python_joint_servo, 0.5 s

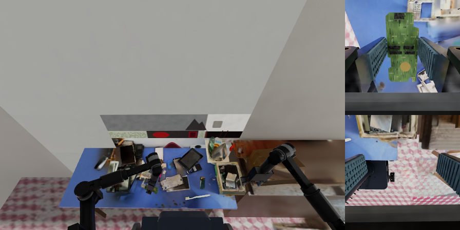R joints 20 6 -110 100 107 27, 322 -433 255, 0 2 -100, 2 -100 -2, 84. L joints 4 68 -90 102 -99 40, 355 203 99, 6 22 -97, 95 -30 -1, 41. Camera -53 25 1278, 69 2 -72, 1 -100 -2
right.servo_j([0.342, 0.109, -1.928, 1.740, 1.868, 0.475])
right.gripper.move(0.084)
left.servo_j([0.064, 1.185, -1.570, 1.776, -1.730, 0.701])
left.gripper.move(0.041)

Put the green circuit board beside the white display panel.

left.servo_j([-0.002, 1.175, -1.583, 1.718, -1.751, 0.704])
left.gripper.move(0.037)
